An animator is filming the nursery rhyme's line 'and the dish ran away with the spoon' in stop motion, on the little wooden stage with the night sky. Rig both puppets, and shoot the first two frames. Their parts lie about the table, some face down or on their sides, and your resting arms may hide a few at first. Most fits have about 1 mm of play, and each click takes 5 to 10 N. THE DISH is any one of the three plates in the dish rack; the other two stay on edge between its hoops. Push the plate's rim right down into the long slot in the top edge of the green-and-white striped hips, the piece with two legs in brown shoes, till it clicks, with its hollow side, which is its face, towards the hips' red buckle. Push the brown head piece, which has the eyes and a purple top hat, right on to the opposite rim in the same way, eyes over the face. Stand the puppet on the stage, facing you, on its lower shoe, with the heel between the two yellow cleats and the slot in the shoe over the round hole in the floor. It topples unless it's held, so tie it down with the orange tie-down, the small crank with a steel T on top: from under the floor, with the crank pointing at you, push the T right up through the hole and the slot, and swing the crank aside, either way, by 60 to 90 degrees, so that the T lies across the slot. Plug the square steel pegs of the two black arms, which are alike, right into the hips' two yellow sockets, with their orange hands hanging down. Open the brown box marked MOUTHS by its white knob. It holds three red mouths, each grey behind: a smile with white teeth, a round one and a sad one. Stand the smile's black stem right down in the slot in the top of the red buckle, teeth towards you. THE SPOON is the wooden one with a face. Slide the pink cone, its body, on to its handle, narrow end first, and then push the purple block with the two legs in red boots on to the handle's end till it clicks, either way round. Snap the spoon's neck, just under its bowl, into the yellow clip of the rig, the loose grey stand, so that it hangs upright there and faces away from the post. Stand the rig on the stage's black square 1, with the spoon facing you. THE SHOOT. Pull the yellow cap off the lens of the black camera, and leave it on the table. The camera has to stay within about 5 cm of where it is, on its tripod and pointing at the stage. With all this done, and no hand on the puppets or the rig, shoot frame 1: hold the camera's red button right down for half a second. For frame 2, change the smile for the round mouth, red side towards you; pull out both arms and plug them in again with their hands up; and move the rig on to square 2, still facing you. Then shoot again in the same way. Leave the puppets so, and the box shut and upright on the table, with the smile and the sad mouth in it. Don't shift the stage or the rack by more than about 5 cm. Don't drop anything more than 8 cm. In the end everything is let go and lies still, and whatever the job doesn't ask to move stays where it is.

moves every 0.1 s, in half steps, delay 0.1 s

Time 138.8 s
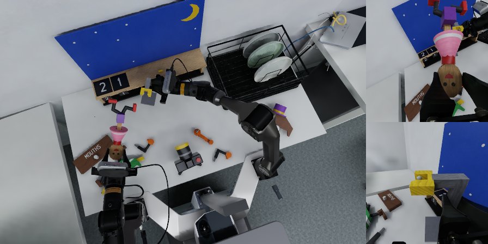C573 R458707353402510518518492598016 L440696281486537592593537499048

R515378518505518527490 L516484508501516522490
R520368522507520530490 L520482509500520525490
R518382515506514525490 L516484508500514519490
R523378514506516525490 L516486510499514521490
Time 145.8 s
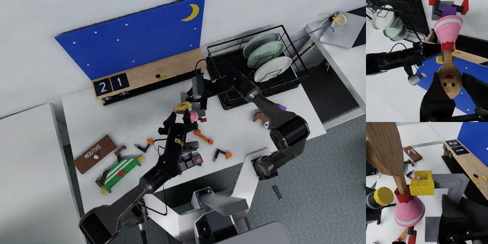C573 R498719340422562493490499600016 L494699318512544589408539493048

R503492492
R503496491
R501500490
R501502490
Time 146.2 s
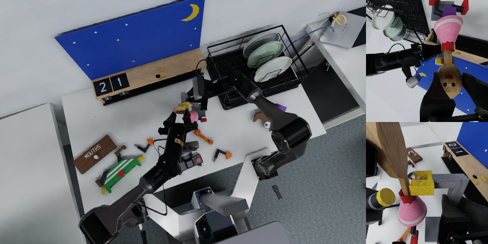C573 R498717339422562494491499600016 L494699318512544589408540493048

R501504490
R501502490
R502502488
R501502485
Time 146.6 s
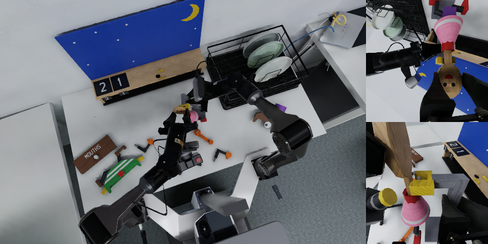C573 R499717337422562494491499600016 L494699318512544589408540493048

R501502485
R502502484
R502502484
R503502480
